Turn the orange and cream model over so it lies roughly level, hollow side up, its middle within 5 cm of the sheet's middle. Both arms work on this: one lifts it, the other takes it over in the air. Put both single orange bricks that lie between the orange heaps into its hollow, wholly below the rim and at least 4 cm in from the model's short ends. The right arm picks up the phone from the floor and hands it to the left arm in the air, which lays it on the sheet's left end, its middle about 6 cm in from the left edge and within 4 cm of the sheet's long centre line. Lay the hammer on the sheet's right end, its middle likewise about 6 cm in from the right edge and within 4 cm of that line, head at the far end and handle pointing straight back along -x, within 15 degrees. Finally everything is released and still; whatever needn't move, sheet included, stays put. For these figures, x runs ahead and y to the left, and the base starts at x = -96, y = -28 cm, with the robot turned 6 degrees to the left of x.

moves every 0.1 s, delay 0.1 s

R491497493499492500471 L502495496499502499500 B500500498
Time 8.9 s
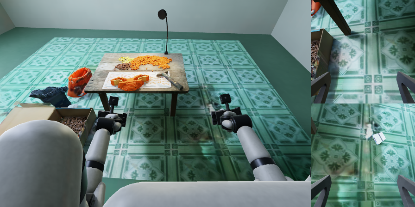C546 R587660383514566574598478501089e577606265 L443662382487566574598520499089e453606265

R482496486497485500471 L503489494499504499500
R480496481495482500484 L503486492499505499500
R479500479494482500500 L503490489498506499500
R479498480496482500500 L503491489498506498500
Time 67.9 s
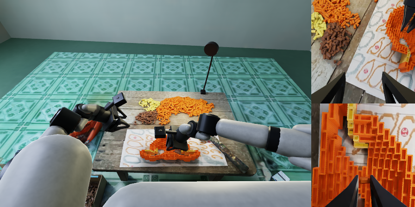C546 R511655331455589499495499600020e595572283 L469629348566571526537500407049e423588246

hold
hold
R501501498
R501491499
R500482500
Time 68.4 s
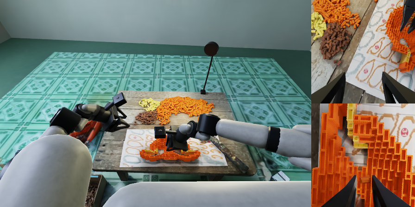C546 R511655331456590498496500600020e596571283 L469629348566571526537500407049e423588246

R505471502501501500500
R510463504501503501500
R514464504501504501500
R526476508502508501500 L512503503498494501476
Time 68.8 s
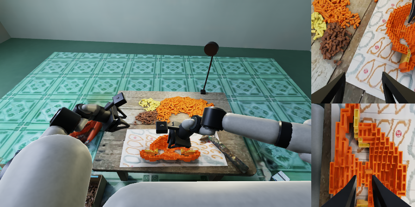C546 R514643330455589499499501600020e600566282 L469629348566571526537500407049e424588247

R532485509502511502500 L525507506497490503476
R539492508501513502500 L535506507497490503487
R523497501500508502500 L520497508500494502500
R521494502501507502500 L518498509500493503500
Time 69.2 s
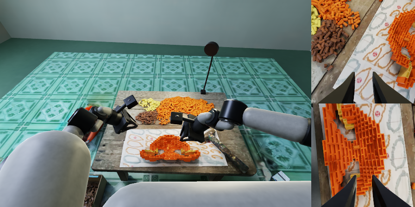C546 R528640334454589508515499599020e608561276 L480634349561574528547495412024e428591250

R524490505502510504500 L524503510498489504500
R535489508502512503500 L536503509498489502500
R525496503501508501500 L521498508500494502500e510503515
R521495502501507502500 L518498510500493502500e511502517
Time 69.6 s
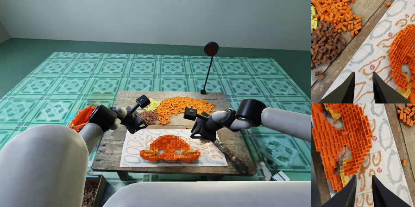C546 R539637336453587516529498596020e613556270 L491636351554577533558495418024e434595256

R523490505501510504500 L522504510498490504500
R536489508502512502500 L533507507496489503500
R524493505502507501500 L521501507498493501500
R521494502501507502500 L518500510499493502500
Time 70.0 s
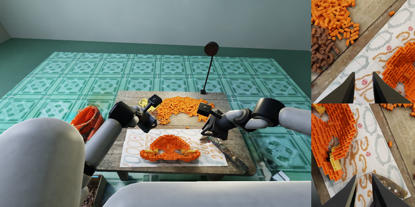C546 R550634338453585523541498591020e617551266 L500638353547581535567493426024e443598262

R524491505501510504500 L522505510498490504500
R536490509502513502500 L535507507496489503500
R524494505501508501500 L524502505498493501500
R523495504501507501500 L521501507499493502500
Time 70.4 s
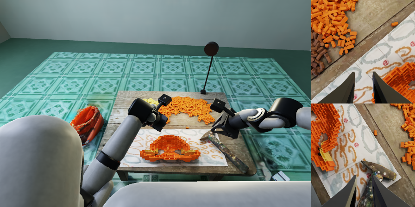C546 R559631340453583531553499585020e620545262 L510641355539584537576493435024e456602267

R528492506501510503500 L523506508497490504500
R539490509502513502500 L534507507496489503500
R527494506501508500500 L525501505498493501500
R510498502 L524503504498492501500
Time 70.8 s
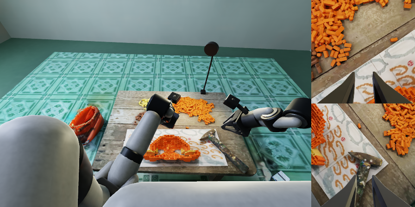C546 R570629342455581537564500577020e621540260 L519642360530587540584496446024e471603270

R498499501 L525511503496490504500
R497498501 L532511502494490502500
R498498501 L523502503497494501500
R498498501 L517501503498494501500
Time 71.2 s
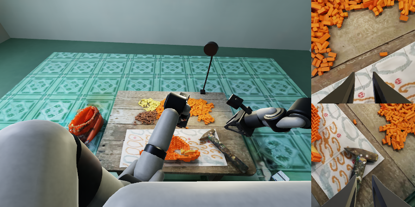C546 R570629342455581537564500577020e621539259 L529645361522590538590497456024e486602272

R498498501 L513505502498493502500
R499498501 L516507500497494501500
L514502503499496501500
L510501503499496501500
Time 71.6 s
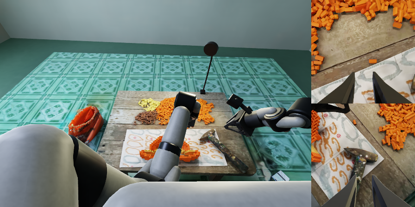C546 R570629343455581537564500577020e621539259 L533648361516592537593499463024e495599273

L507502502499496500500
L506503501499497500500
L506503501499497501500
L506502502499497501500
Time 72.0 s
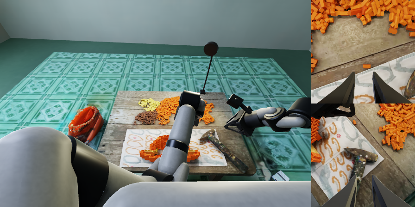C546 R570629343455581538564500577020e621539259 L536649362514592536594499466024e500597274

L506501502
L502501501
L499502500
L498502500
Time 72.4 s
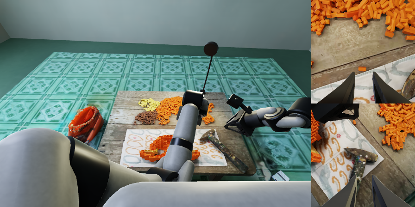C546 R570629343455581538564500577020e621539259 L538648362513592536595499468024e502596274

L498501500
L498501500
L498501500
hold
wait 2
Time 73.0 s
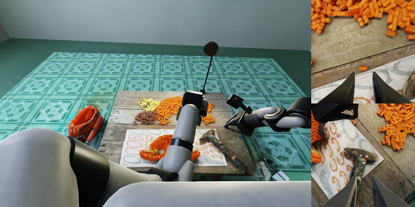C546 R570629343455581538564500577020e621539259 L537649362513593536595499468024e502596275

hold
L500507501498501501500
L499512502496503502500
L499513502495504502500
L500501506
L501501504
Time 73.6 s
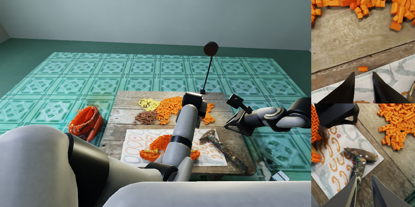C546 R570629343455581538564500577020e621539259 L537654362511595530594499466024e502595277

L501504501
L500507500
L500505501
L501506500
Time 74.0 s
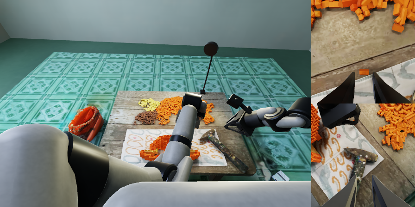C546 R570629343455581538564500577020e621539259 L537657362512595530594499465024e502594278

L501505501
L500504500
hold
hold
